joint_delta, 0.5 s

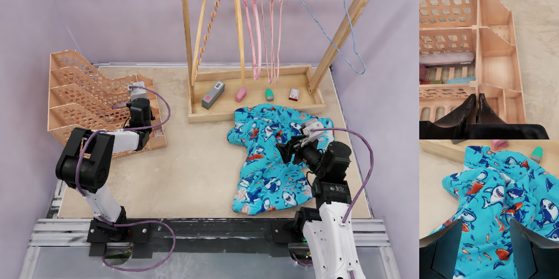R joints -9 32 22 -7 -35 -9, 254 -249 184, 86 44 -25, 46 -89 0, 55. L joints -14 101 43 34 -27 -9, 452 269 92, 90 25 -35, 26 -97 -3, 2. Camera -159 6 953, 48 0 -88, 0 -100 0

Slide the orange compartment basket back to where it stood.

R500500500500500500501 L508536556471522490498
